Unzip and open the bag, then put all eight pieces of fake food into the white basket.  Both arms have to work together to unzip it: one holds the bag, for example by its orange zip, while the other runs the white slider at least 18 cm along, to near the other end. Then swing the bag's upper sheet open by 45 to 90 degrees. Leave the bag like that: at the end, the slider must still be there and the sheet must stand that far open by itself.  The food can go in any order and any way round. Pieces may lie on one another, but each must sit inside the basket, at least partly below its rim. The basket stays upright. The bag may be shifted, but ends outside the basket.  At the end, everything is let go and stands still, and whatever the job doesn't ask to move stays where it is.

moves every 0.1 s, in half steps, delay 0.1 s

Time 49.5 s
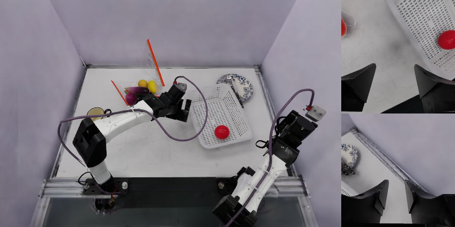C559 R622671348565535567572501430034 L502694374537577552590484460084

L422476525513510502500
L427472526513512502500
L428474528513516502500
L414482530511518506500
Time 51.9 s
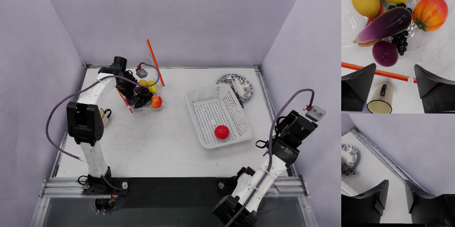C559 R622671348565535567572501430034 L443702409530589535568506427084

L470516503490514507500
L472514502491512505500
L476508498493510504500
L478506496493510504500
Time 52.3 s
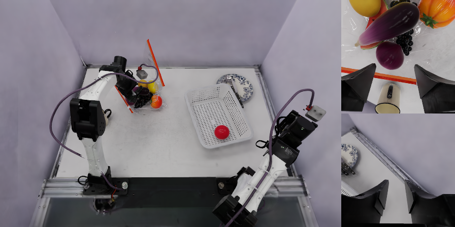C559 R622671348565535567572501430034 L440706411528591531564507423084

L479504498494508503500
L477504499494508503500
L478504496494506503500
L480500493493506501500
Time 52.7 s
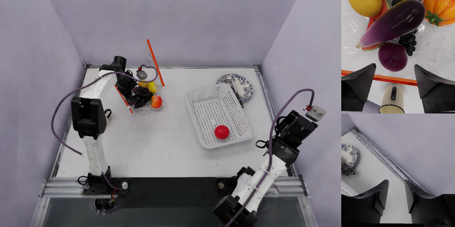C559 R622671348565535567572501430034 L439708413528591530561507421084

L485496489493504501500
L486494488494504500500
L488494487
L488494487
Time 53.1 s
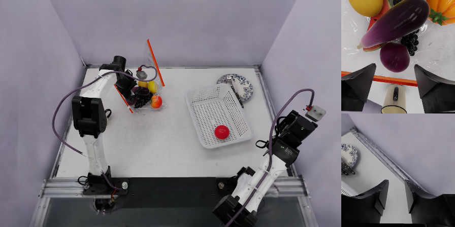C559 R622671348565535567572501430034 L438708413528592529560507421084

L488494487
L489494488
L495494491
L500494494
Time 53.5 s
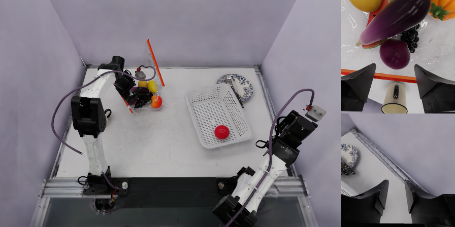C559 R622671348565535567572501430034 L436708412528592527560505420084

L503494497
L503494500
L503494503
L503496503
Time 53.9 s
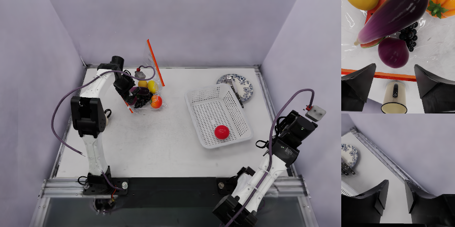C559 R622671348565535567572501430034 L437708411528592526560504420084

L501496501
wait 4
L508512509
L512524516
L512546519
L509568519
L509578516
L508580509
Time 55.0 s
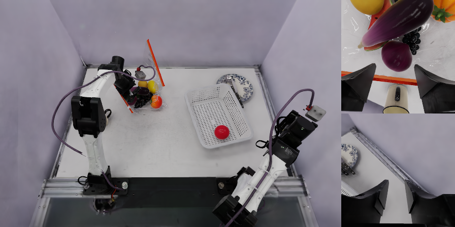C559 R622671348565535567572501430034 L437711414528592528560506420084

L510562507
L508546506
L508534503499498501496
L507530502
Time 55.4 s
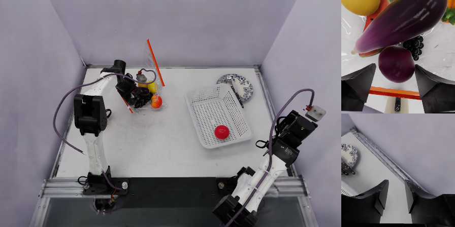C559 R622671348565535567572501430034 L437716415529591528560506420084

L506530500
L503528500
L503528500
L503526500
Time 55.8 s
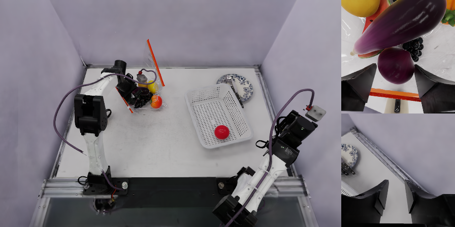C559 R622671348565535567572501430034 L438717415529591528560506420081

L501520499496498501460
L500510497499498501460
L497502497499498501460
L496498498500498503460
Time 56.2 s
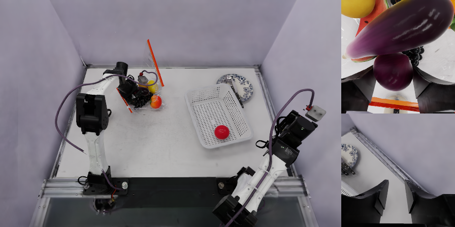C559 R622671348565535567572501430034 L439720415529592527560505420070

L496496498500500503460
L496496498500500503460
L497460506
L500426511
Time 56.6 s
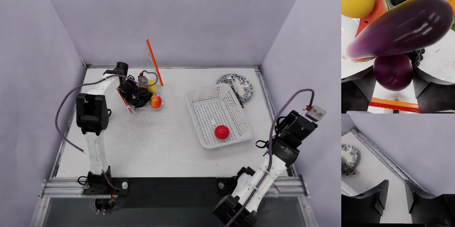C559 R622671348565535567572501430034 L439720415528592527560505420070

L499392517
L503380519
L503386506494500500490
L502398496487500498490
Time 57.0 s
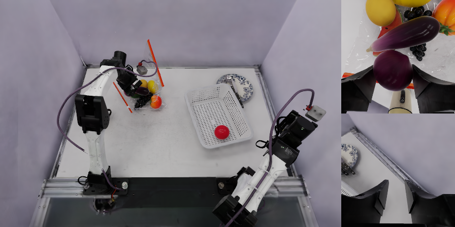C559 R622671348565535567572501430034 L439701422528590534561511421070

L501440480483500499490
L500476470482502501490
L498508456479502500490
L500510467483502499490
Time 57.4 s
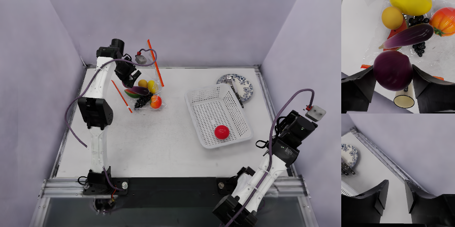C559 R622671348565535567572501430034 L439693422527591530561508421070

L501504483492502500490
L502498490
L503498494
L503496497
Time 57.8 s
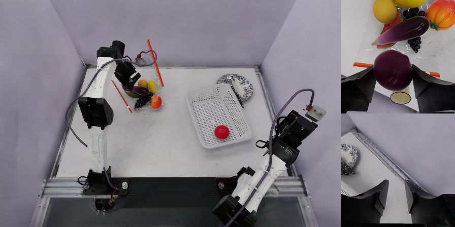C559 R622671348565535567572501430034 L439694420527593527561505421070

L504496502
L504498502
L503498503
hold
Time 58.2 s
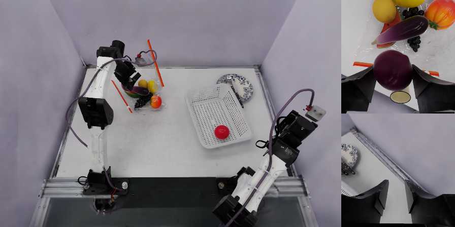C559 R622671348565535567572501430034 L439693420527593527561505421070

hold
L518502475506502492490
L532502449509502486490
L544496427516502482490
L541454462530502483490
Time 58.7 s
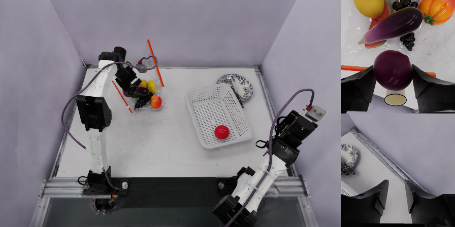C559 R622671348565535567572501430034 L440702409529594516560496420070

L549432482542500481490
L549444480539500480490
L550474451528498480490
L541478462521498484490
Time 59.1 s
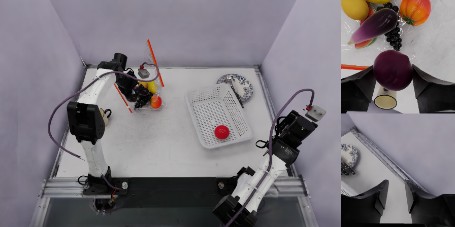C559 R622671348565535567572501430034 L446697403535590527558502419070

L547470468523498484490
L550468468526498484490
L555478447525498483490
L546474458522498485490
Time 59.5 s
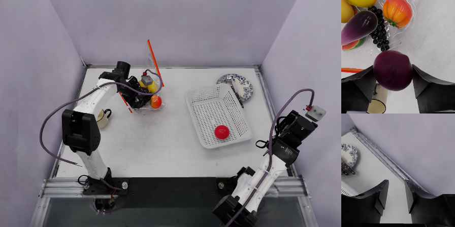C559 R622671348565535567572501430034 L452698394539587531557503418069

L551466470525498486490
L556468476525498486490
L567478458522498485490
L552478468519498488490
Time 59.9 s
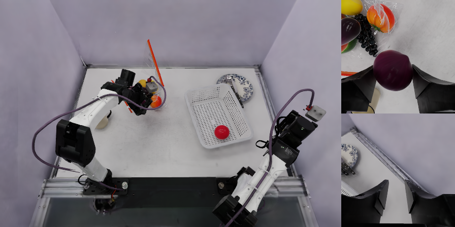C559 R622671348565535567572501430034 L462698384546582534554505416069

L553472481520494490490
L557468494522492488490
L570474488522494488490
L557476488517494489490
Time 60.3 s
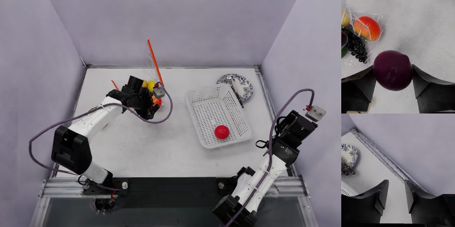C559 R622671348565535567572501430034 L471696379549579536552507415069

L559470500519494488490
L562468511520492490490
L577466513522492488490
L564470514517494489490
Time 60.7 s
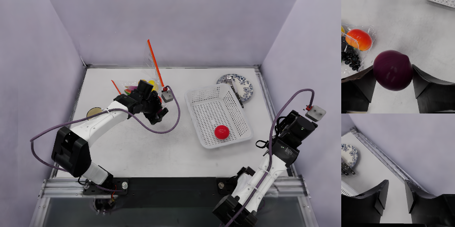C559 R622671348565535567572501430034 L483695375553576538549509413069

L568472527517494489490
L570472538517492489490
L587470542519494488490
L574470533516494488490
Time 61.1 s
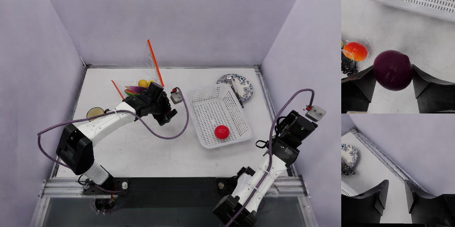C559 R622671348565535567572501430034 L491694375555574539548510413069

L573470536516494488490
L573470544518494487490
L587468551518494487490
L570474544516494488490
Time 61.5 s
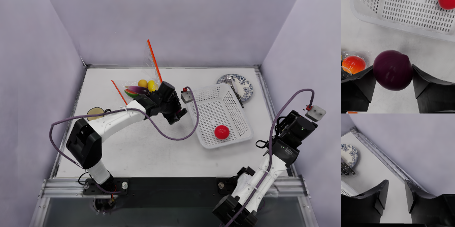C559 R622671348565535567572501430034 L505694378558572539545512412069

L573476541516496488490
L573476544516496488490
L590474553518496487490
L573476544515496486490
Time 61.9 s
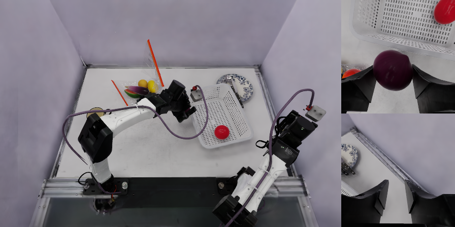C559 R622671348565535567572501430034 L514694381560570539543513411069

L572482543515496486490
L570484544515496486490
L588480552518496484490
L573482544516496485490
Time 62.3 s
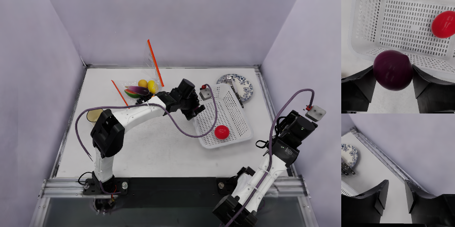C559 R622671348565535567572501430034 L526696385563567539541514410069

L570488541513496485490
L572490543513496485490
L587488553516496482490
L570488541515496484490
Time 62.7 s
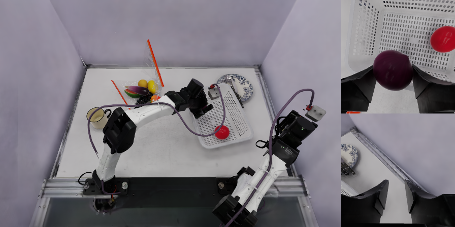C559 R622671348565535567572501430034 L535698388565565539539515409069

L569500537513496485490
L568502538513496485490
L586500549516496482490
L568496541515496484490
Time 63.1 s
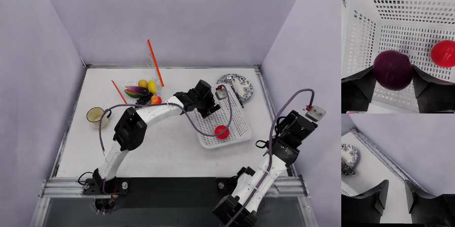C559 R622671348565535567572501430034 L547704392568562539537516409069

L562508538513496485490
L559514535513496485490
L572514546515496481490
L559506538515496484490
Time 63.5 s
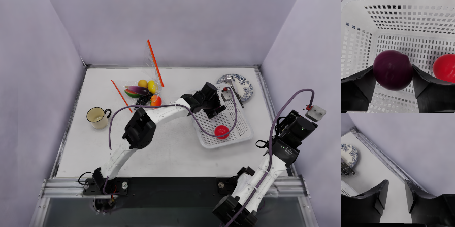C559 R622671348565535567572501430034 L555710396570560539536517408069

L549518533512494486490
L541516530510494488490
L542508534513494485490
L538508533512494486490
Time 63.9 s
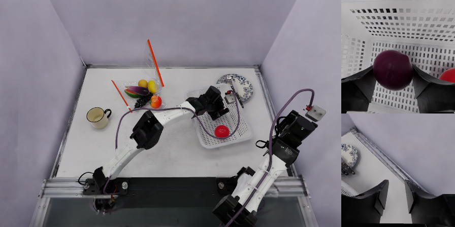C559 R622671348565535567572501430034 L561719398571559539536518408069

L531506528510494488490
L526492525510494488490
L520492522510492488490
L516496521509492489490
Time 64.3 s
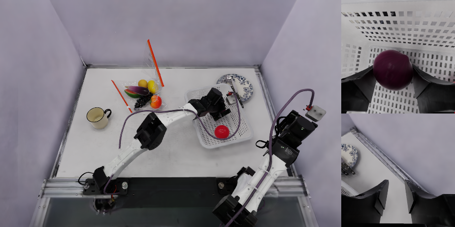C559 R622671348565535567572501430034 L564722399572557539536518408070

L516502521507492490490
L513508520506492492490
L511512517506492495490
L506516516504492496490
